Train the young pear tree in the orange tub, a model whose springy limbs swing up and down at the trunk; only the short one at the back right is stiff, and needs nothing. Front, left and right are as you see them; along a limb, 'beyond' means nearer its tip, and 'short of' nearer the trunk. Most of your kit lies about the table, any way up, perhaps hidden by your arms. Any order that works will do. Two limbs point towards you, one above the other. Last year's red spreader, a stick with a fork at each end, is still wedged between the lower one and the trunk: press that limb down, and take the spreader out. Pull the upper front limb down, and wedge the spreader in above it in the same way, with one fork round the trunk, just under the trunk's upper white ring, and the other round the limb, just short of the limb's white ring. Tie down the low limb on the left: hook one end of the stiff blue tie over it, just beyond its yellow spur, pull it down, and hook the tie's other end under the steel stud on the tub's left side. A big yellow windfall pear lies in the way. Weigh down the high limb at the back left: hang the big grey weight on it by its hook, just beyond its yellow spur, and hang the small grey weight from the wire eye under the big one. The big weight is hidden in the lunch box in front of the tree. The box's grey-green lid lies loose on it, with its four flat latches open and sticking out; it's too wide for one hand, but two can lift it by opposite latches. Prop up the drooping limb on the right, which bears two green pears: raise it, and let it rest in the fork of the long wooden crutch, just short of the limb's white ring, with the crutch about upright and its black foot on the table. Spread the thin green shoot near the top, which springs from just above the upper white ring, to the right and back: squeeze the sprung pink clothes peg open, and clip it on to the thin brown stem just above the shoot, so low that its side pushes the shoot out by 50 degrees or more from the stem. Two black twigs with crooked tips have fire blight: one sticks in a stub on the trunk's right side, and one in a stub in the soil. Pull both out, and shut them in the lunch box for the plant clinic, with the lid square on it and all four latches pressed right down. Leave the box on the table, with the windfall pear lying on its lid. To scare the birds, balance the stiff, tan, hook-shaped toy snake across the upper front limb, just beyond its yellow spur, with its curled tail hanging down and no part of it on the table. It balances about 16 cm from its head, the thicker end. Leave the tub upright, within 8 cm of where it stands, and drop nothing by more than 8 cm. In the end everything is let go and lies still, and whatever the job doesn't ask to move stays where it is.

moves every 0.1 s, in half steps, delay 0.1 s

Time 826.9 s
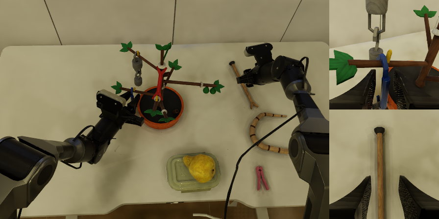C560 R574704400485586550595500530037 L483692373543522588590496457023

L465490440
L468496445
L476500455
L481496460494498506500
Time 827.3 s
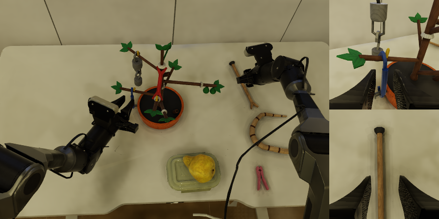C560 R574704400485586550595500530037 L479688364543520588590495457023

L483490457493498511500
L482458441493496519500
L483434426493496525500
R497506505 L488402428499498523500
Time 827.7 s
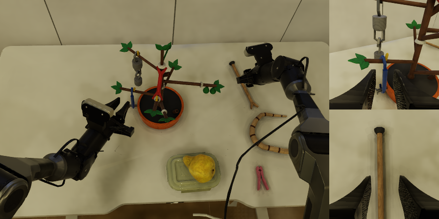C560 R574704400485586550595500530037 L476678357540522589591501459023

R495512510 L493386437502500518500
R488524521 L494382445500502513510
R480532531 L493382450499504509510
R478536536 L486380460497504505513
